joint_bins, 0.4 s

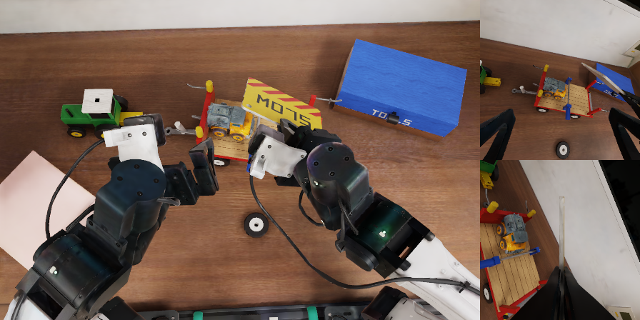R joints 42 61 53 -14 22 -48, 308 -58 309, 88 31 -35, 46 -43 78, 4. L joints -40 52 65 -43 -19 -34, 257 109 349, 84 -26 -47, -10 -93 35, 98. Camera 23 28 898, 36 -2 -93, -4 -100 0

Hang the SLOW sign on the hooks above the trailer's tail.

106 151 180 67 142 160 0 114 127 87 188 127 147 253
